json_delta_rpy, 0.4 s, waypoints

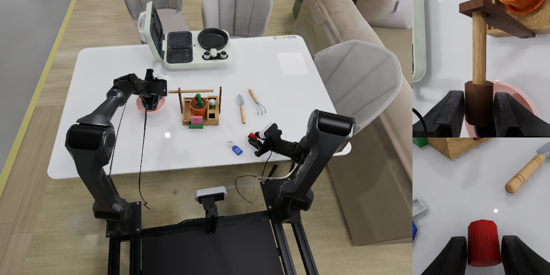R 288 -232 21, 63 56 -54, 66 -76 -1, 27. L 462 157 148, 52 -31 -80, -82 7 -56, 24. Camera -188 3 885, 50 -3 -87, -7 -100 -1

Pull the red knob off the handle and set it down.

{"right": {"position": {"x": -0.1, "y": -2.0, "z": -4.0}, "rotation": {"roll": -1.1, "pitch": 1.0, "yaw": -0.7}, "grip": 0.46}, "left": {"position": {"x": -0.6, "y": 0.1, "z": -0.9}, "rotation": {"roll": 0.1, "pitch": 0.2, "yaw": 0.5}, "grip": 0.16}}
